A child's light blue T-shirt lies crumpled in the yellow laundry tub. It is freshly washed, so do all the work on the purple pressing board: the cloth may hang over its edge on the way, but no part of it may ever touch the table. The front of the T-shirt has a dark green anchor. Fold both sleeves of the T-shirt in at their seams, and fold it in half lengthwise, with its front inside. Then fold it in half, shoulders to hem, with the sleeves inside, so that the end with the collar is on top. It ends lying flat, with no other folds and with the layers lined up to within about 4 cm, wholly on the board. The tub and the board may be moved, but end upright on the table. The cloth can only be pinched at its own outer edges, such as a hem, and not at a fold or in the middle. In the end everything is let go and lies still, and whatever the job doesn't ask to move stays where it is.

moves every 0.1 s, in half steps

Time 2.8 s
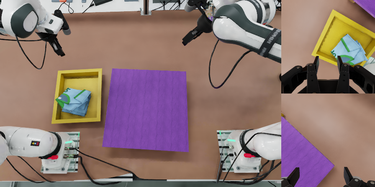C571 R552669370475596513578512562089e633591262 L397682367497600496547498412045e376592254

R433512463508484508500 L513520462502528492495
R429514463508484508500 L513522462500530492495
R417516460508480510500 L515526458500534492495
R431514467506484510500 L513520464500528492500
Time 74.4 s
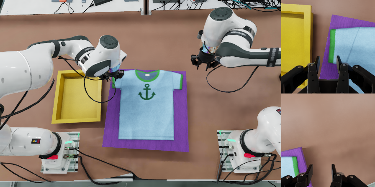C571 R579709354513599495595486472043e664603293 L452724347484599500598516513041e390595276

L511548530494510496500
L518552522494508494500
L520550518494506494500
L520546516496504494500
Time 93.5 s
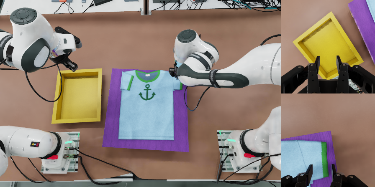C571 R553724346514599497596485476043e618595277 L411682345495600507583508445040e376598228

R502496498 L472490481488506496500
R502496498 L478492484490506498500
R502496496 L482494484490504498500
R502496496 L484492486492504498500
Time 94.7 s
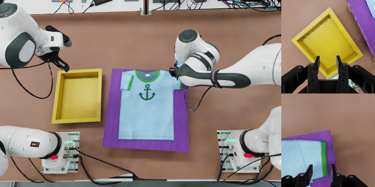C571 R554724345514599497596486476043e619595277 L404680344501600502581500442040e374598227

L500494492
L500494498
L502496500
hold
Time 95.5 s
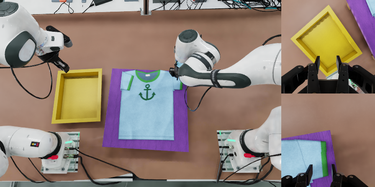C571 R554724345514599497596486476043e619595277 L404679342500600500581500441040e374598227

L498502504
hold
hold
hold
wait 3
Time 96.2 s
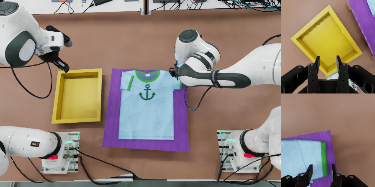C571 R554724346514599497596486476043e619595277 L404679343500600500581500442040e374598227

hold
hold
hold
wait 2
R502518500
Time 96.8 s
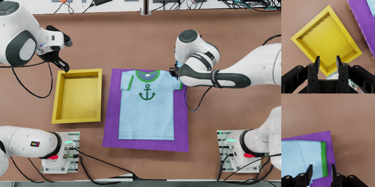C571 R554724346514599498596486476043e619595277 L404679343500600500581500442040e374598227

R506530498
R508540496
R508544498
R506540502
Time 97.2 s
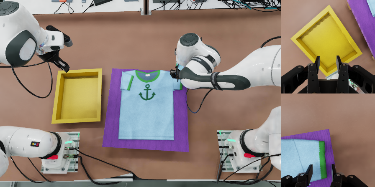C571 R555727344513599498596487476043e619595277 L404679343500600500581500442040e374598227

R502536504
R500534506
R500534508
R500534508
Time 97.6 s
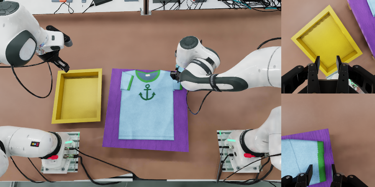C571 R556731344514599499596487476043e618595277 L404679343499600500581500442040e374598227

R500534506
R498528506
R498522506
R496518506
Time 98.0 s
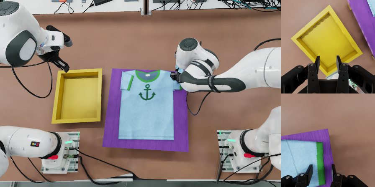C571 R556733344514599499596486476043e616596278 L404679343499600500581500442040e374598227

R496516506
R496514506
R496514506
R496514506
R494510506
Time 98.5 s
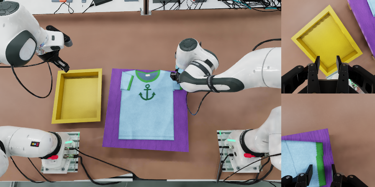C571 R556734344514599498596486475043e616596278 L404679343499600500581500442040e374598227

R494508506
R496508506
R496508506
R496500508
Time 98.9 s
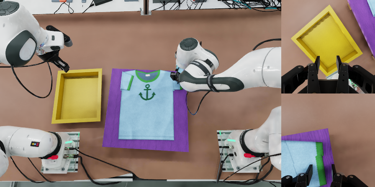C571 R556734344513599498596486475043e616596278 L404679343499600500581501442040e374598227

R496494506
R496494506498500500460
R496494506498500500460
R496494506498500498460
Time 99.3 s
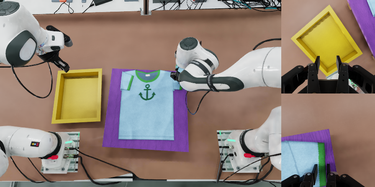C571 R556733344513599498596487475017e616596278 L404679343499600500581501442040e374598227

R500496502496498498478
R500496502496498498489
R500494502496500498489
R500494502498500500489
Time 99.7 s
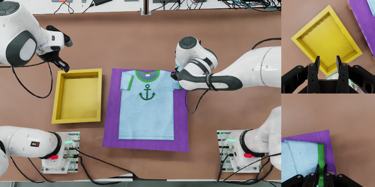C571 R556733345514599497596486476012e615596278 L404679343499600500581501442040e374598227

R498496500
hold
hold
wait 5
R500480496512498510490
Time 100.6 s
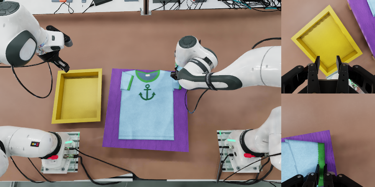C571 R556733345514599497596486476012e616596278 L404679343499600500581501442040e374598227

R500462494524494520490
R498440492531490529490
R500422480535486535490
R493410470531482537490
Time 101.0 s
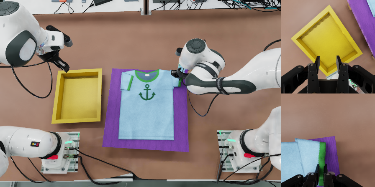C571 R553727348503599511598499481012e624594276 L404679343499600500581501442040e374598227

R487406468527478539490
R473414471521476530490
R464426477518476522490
R458448483512478500490
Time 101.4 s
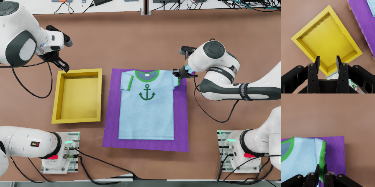C571 R549715346488597520599514491012e638592271 L404679343499600500581501442040e374598227

R454466489508482482490
R460486493507490466490
R460498503507496454490
R462510513507500448490
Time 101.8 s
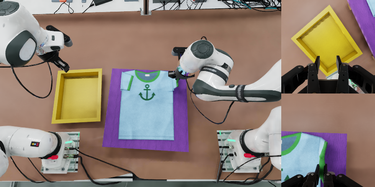C571 R545711342500598518600501497012e634592271 L404679343499600500581501442040e374598227

R462518519507504446490
R462524525509506444490
R462524525509506444490
R462524525511506444490
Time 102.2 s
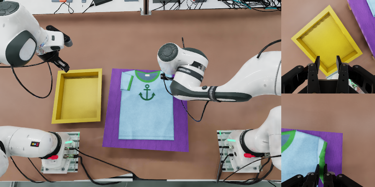C571 R541714342526595517597474497012e615596274 L404679343499600500581501442040e374598227

R462522525511504444490
R462522525511504446490
R462522525511504446490
R464520525511504448490
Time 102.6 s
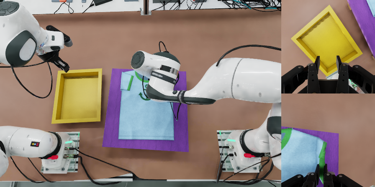C571 R538717342551585516586449496012e595605276 L404679343499600500581501442040e374598227

R466518523511502454490
R468514523511500460490
R474506522508498474490
R478502522508498478490
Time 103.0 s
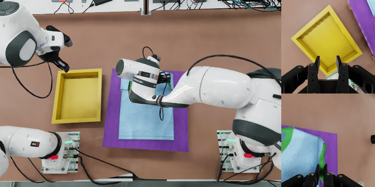C571 R535722342566574516575434495012e581617278 L404679343499600500581501442040e374598227

R480496520508498478490
R482496518508498474490
R478500518508498474490
R480502520508496480490
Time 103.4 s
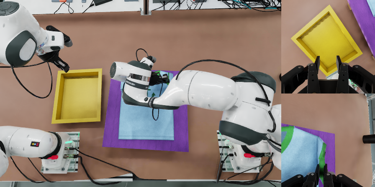C571 R534722342573566515568426495012e575624279 L404679343499600500581501442040e374598227

R482500522510496486490
R486494522510496492490
R492486520510496496490
R494482520510496498490
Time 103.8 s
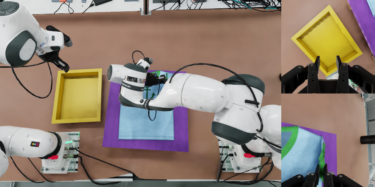C571 R532724343575564516565424495012e571629279 L404679343499600500581501442040e374598227

R496482518510498498490
R498484518508498498490
R502488516508498496490
R502494510506498496490
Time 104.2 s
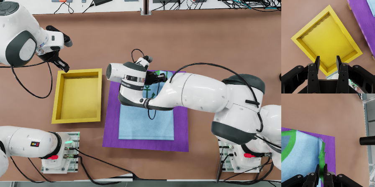C571 R532722345575563518565424494012e571629279 L404679343499600500581501442040e374598227

R502498504
hold
hold
hold
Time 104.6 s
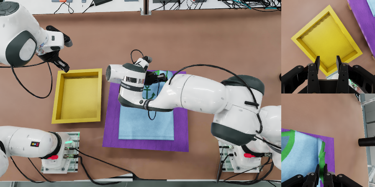C571 R532722345576562519564423494012e571629279 L404679343499600500581501442040e374598227

hold
hold
hold
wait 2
R498500498500500502540
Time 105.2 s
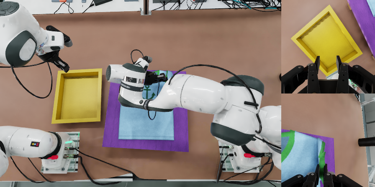C571 R532722345576562519564423493012e571629279 L404679343499600500581501442040e374598227

R500502498500500502540
R500502498500500502540
R500502498500500502530
R500502498500500502516
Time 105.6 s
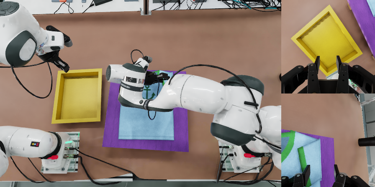C571 R532722345576562519564423493054e571629279 L404679343499600500581501442040e374598227

hold
hold
hold
hold
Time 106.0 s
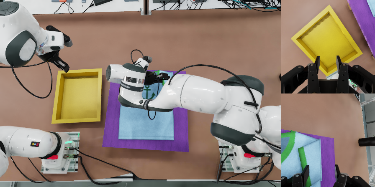C571 R532722345576562520564424493056e571629279 L404679343499600500581501442040e374598227

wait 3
R502500498
R478464490496500510500
R454428483494500522500
R427430473491500536500
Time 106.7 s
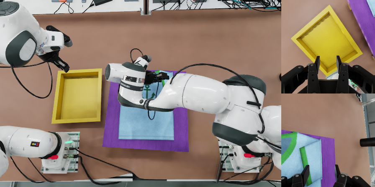C571 R529718345573565520568427493056e572627278 L404679343499600500581501442040e374598227

R407442464487502546500
R427468467487502538500
R427492467487504538494
R423512467485504540494
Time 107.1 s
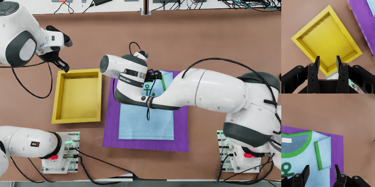C571 R516711341558580519581442496052e577621277 L404679343499600500581501442040e374598227

R439522473487504532494
R437518469487504534500
R429514465485504538500
R443508469485504532500
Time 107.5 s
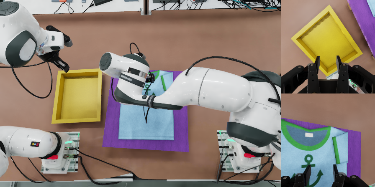C571 R506714338543589516590457498049e578619277 L404679343499600500581501442040e374598227

R437504467485504536495
R429504465485504540495
R443504471485504534495
R439504467485504536500
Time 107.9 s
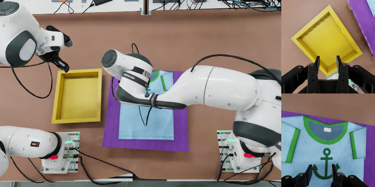C571 R495715334527596512596473500044e581616277 L404679343499600500581501442040e374598227

R431506465483504540500
R445506471485504532500
R441510469485502532495
R437514469485502534495
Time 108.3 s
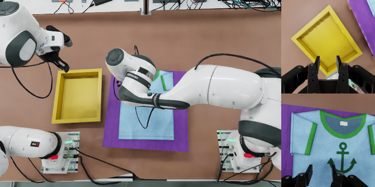C571 R485716330510599508600490499041e583614277 L404679343499600500581501442040e374598227

R435516471487500534495
R442520475487500528500
R452520479490498522500
R460518483490498518500
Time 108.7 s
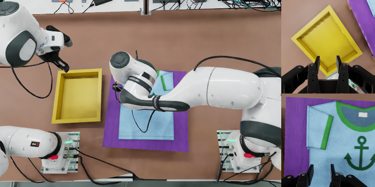C571 R477719326496600505600504498039e584614277 L404679343499600500581501442040e374598227

R464518489490498516500
R468516493490496514500
R472516497492496512500
R474516498492496510500
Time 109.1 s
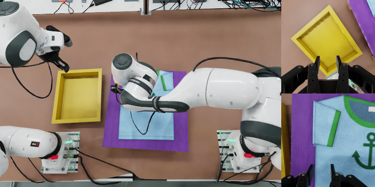C571 R473721324490599504600510498039e584614278 L404679343499600500581501442040e374598227

R474518498492496508500
R474518498492496508500
R472520499494498508500
R476518504494498508500
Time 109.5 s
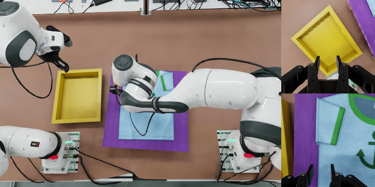C571 R471722323488599503599513498039e583614278 L404679343499600500581501442040e374598227

R480516504494498506500
R486512506494496504500
R488510506494496502500
R488510506494496502500
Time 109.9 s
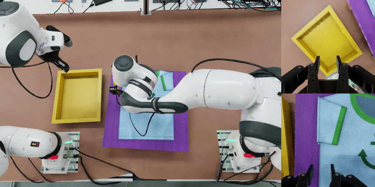C571 R470722323487599503599513498039e583614278 L404679343499600500581501442040e374598227

R488510506494496502500
R488508508
R488506508
R488502504
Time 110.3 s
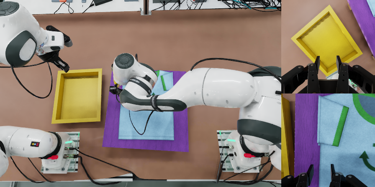C571 R470724324486599500599514499039e582615279 L404679343499600500581501442040e374598227

R490500500
R494498498
R500498496
R504498498
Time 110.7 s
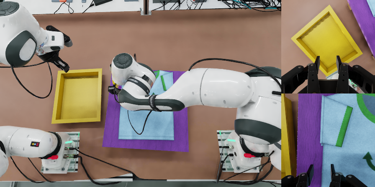C571 R468724324485599500599515500039e581616279 L404679343499600500581501442040e374598227

R506498498
R506498500
R504498500
R504498500
R504498500
R504498500
R504498500
R504498500
R504498500
R504498500
R504498500
R504498500
R502516500
R500530500
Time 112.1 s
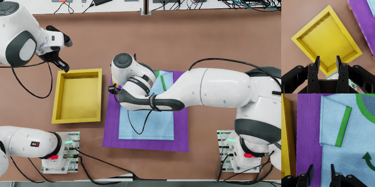C571 R469724324486599500599514500039e581617279 L404679343499600500581501442040e374598227

R498542500
R494548502
R490546504
R486542506
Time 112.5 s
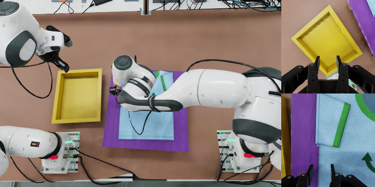C571 R470728323487599500599513499039e580618279 L404679343499600500581501442040e374598227

R486536504
R486532504
R486532504
R484532504
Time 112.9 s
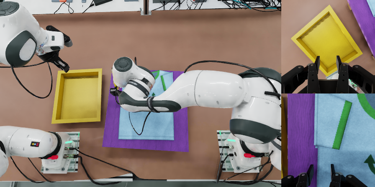C571 R470732324487599500599513499039e579619280 L404679343499600500581501442040e374598227

R486528504
R486522504
R486518502
R486514502
